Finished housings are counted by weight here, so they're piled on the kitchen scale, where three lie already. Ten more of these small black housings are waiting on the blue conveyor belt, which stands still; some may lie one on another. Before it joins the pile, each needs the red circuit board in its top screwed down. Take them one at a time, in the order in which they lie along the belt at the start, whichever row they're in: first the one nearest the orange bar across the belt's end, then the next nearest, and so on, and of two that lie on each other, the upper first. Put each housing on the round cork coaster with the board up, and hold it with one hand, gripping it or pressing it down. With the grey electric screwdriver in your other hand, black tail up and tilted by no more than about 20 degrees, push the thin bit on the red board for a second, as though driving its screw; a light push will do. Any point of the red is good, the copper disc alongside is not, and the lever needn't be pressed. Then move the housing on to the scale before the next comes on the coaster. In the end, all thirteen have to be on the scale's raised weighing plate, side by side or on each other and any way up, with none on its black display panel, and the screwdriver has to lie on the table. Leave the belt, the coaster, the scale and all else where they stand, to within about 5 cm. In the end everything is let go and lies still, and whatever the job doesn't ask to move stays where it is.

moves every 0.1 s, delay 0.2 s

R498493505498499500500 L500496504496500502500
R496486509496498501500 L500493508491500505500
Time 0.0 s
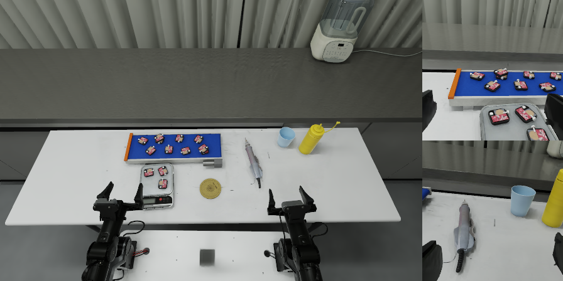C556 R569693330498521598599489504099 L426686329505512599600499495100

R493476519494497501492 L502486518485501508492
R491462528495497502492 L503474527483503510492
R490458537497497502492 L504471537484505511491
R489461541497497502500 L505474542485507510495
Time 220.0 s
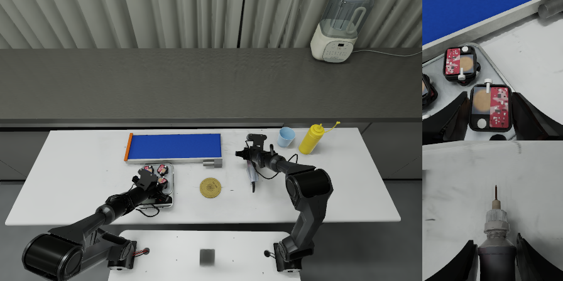C556 R545724388486577562599511509033 L451712345534567566587504451036

R505470531519492493490
R504468531519493494490
R502464530519495497490 L500502500
R500461529519497499490 L500505500498500500490
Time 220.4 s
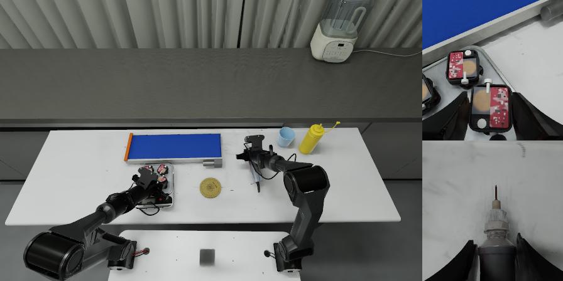C556 R546727389487577562598502517033 L451712346533567566587505451036

R499459528518498501490 L501506500
R499459527517499501490 L500506499497499500490
R499459527517500502490 L501504500
R499459527517500502490 L500503500499500500514
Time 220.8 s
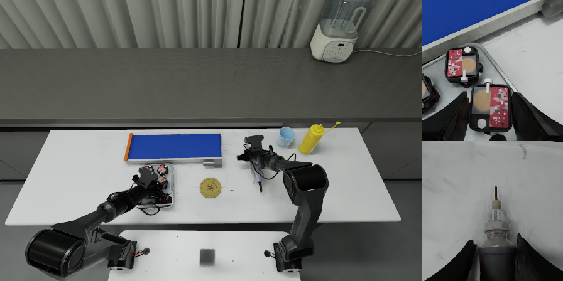C556 R546727390487576563598500520033 L450713346533569565587505451036

R499462525516500503490 L500502500499500500508
R499468520513500502490
R498479512509500502490
R498490506504500501490
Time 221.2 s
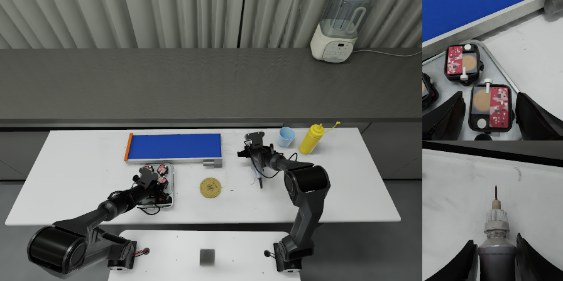C556 R547720395486569571598499520033 L450714346532570564587504451044

R499496502
hold
hold
hold
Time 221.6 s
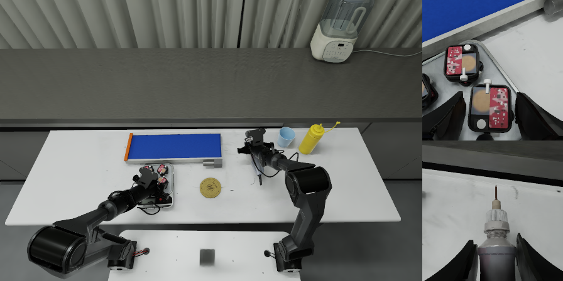C556 R546718396486567573598499520033 L450714346533570564587504451044

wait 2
R500510500498500499490 L500493500503500500500
R500520500496500499490 L500485500506500499500
R500527499494499498490 L499474499511500498500
R500532498493500498490 L498467496514499496500
R500528498494500498490 L495465491515499496500
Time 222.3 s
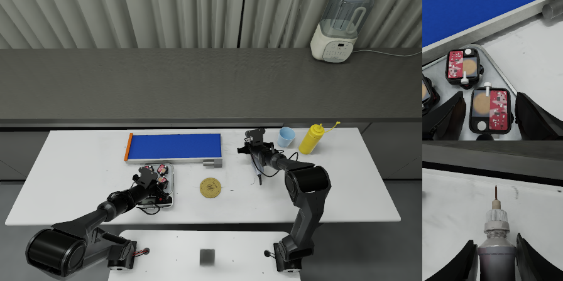C556 R546720397486568572598499520033 L451710346534566567587505451044

R500524498495500499490 L493466488516498496500
R500518499496500499490 L495479490511499497500
R499515499497500499490 L496491494505499499500
R500511498498500499522 L497499497
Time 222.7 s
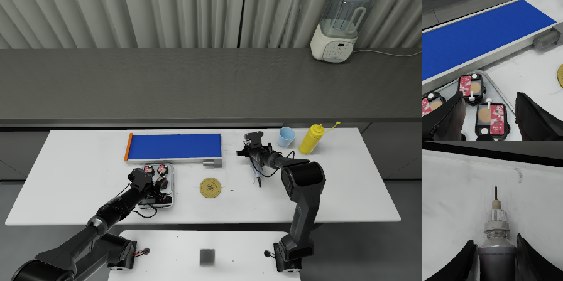C556 R546727397487572569598499520033 L450699344537551578588509453044

R500509498498500499522 L498500499
R499508497498500500517 L498501499
R500511494496499499500 L498501499
R500513492495499499500 L498501499
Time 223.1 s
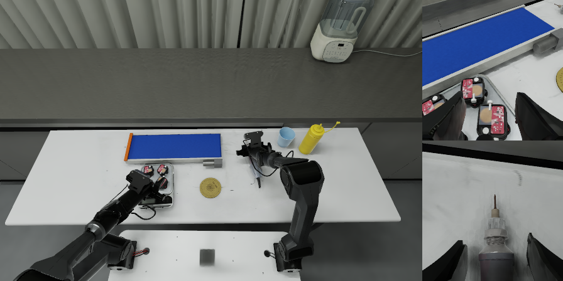C556 R546726398487570570598498520053 L450699343537550578588509453044

R500513492495499499500
R501513492495500499500
R501512493496500499500
R501510494497500499500
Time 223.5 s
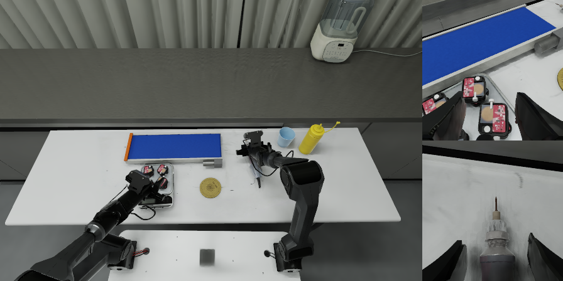C556 R546727398487571570598498520053 L449699343536550578588510453044

R500500495499500500500
R500491496501500501500
R500480496504500501500
R500472497506500501500
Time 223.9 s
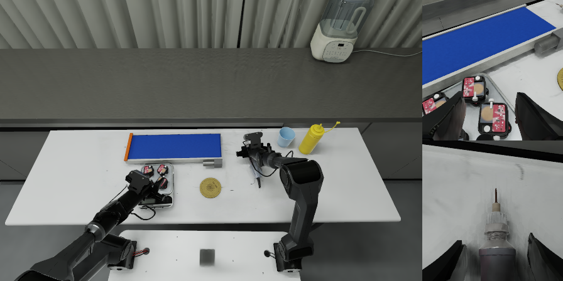C556 R546728397487572568598498520053 L449699343536551578588509454044

R500472497506500501500
R500480499504500501500
R500483497503500501500
R500485496503500501500
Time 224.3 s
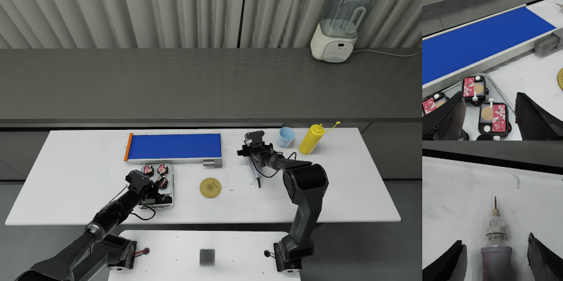C556 R547721396487569571598498520053 L449699343536551578588509454044

R500486495503500501500
R500486496503500501500
R500487497503500501500
R500487497503500501500
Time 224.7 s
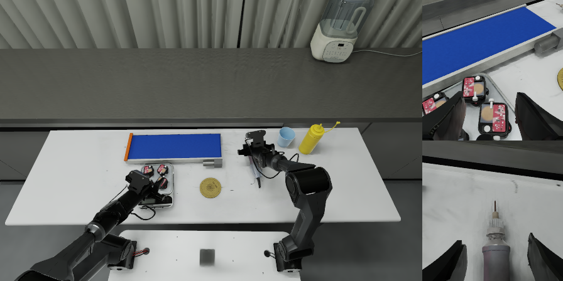C556 R547718394486568572598499520053 L449699343536551578588509454044

R500487497503500501500
R500490498
R500493499
R499495500
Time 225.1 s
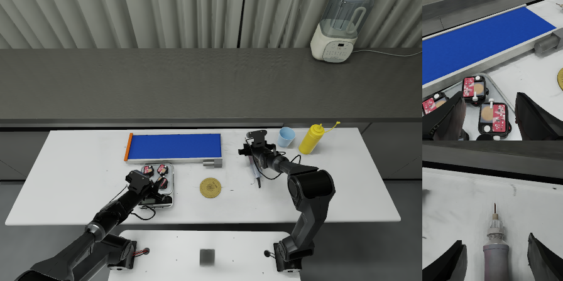C556 R547715394486566574598499519053 L449699343536551578588509454044

R499496500
R499496500
R499496500
R499496500
R500497501
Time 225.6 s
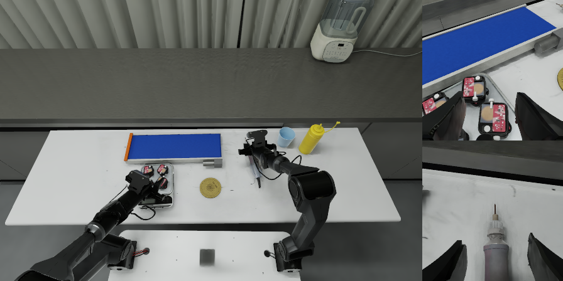C556 R547715393486566574598499520053 L449699343536551578588509454044

R500498501
hold
hold
hold
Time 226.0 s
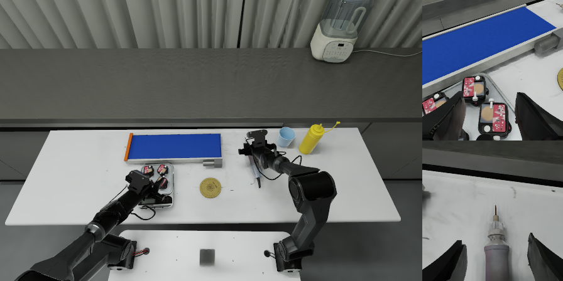C556 R547714393486565574598499520053 L449699343536551578588509454044

hold
hold
hold
hold
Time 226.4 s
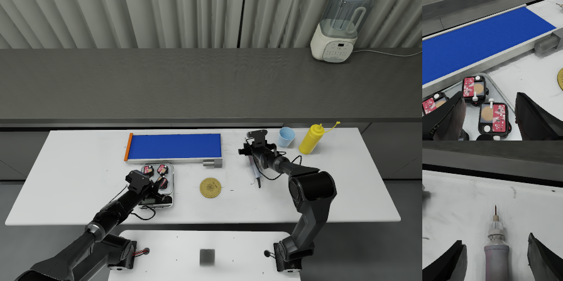C556 R547714393486565574598499520053 L449699343536551578588509454044

hold
hold
hold
hold
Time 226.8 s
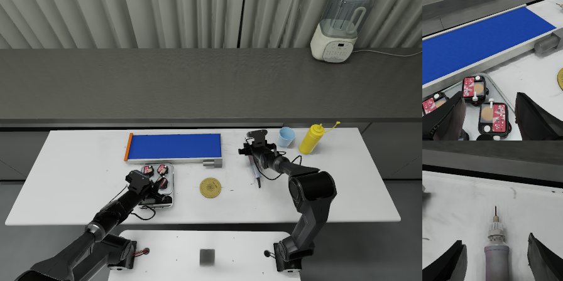C556 R547714393486565575598499520053 L449699343536551578588509454044

hold
hold
hold
hold
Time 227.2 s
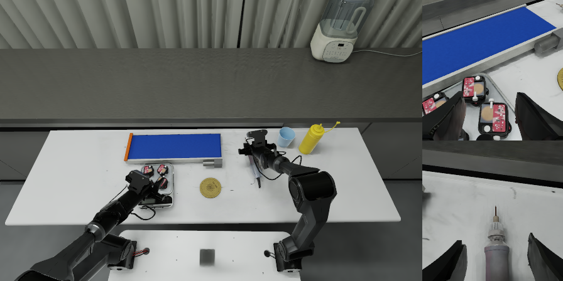C556 R547714393486565575598499520053 L449699343536551578588509454044

done
